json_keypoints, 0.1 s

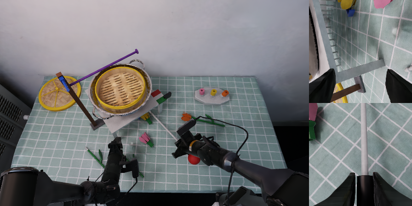R 234 -120 62, 41 32 -86, 61 -79 0, 18. L 208 137 95, 83 2 -56, -56 -3 -83, 59. Camera -17 -15 849, 50 1 -87, 1 -100 0
{"right": {"points": [185.6, -157.9, 165.1, 222.8, -104.9, 62.3, 245.9, -135.0, 62.1]}, "left": {"points": [108.9, 134.6, 162.4, 186.0, 135.4, 62.4, 230.3, 137.6, 127.5]}}

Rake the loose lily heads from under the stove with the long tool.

{"right": {"points": [163.3, -179.4, 160.9, 206.1, -134.8, 57.6, 217.9, -150.9, 57.4]}, "left": {"points": [109.2, 134.5, 162.6, 186.0, 135.4, 62.1, 230.8, 137.7, 127.9]}}
